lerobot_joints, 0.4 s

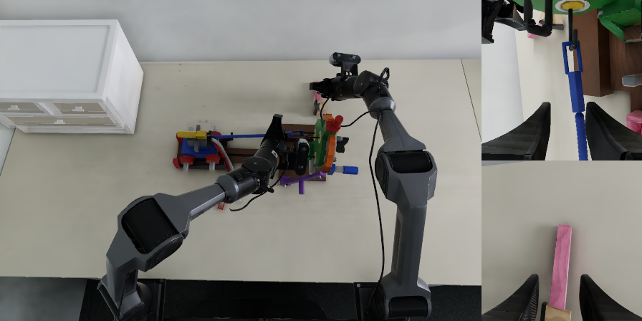R joints 4 140 -112 28 39 -15, 587 -196 59, 48 32 -82, 8 -94 -32, 29. L joints -51 115 -76 69 23 -5, 394 -58 136, 71 -29 -64, -65 9 -75, 25. Camera -11 4 989, 37 5 -93, 2 -100 -4
{"right_j1.pos": 3.7, "right_j2.pos": 139.6, "right_j3.pos": -112.0, "right_j4.pos": 28.2, "right_j5.pos": 38.7, "right_j6.pos": -14.9, "right_grip.pos": 30, "left_j1.pos": -50.9, "left_j2.pos": 115.1, "left_j3.pos": -76.0, "left_j4.pos": 69.0, "left_j5.pos": 23.0, "left_j6.pos": -4.8, "left_grip.pos": 25}

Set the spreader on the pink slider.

{"right_j1.pos": 3.9, "right_j2.pos": 141.1, "right_j3.pos": -113.4, "right_j4.pos": 27.9, "right_j5.pos": 39.5, "right_j6.pos": -14.6, "right_grip.pos": 30, "left_j1.pos": -47.4, "left_j2.pos": 109.1, "left_j3.pos": -72.0, "left_j4.pos": 53.2, "left_j5.pos": 25.5, "left_j6.pos": -2.6, "left_grip.pos": 26}
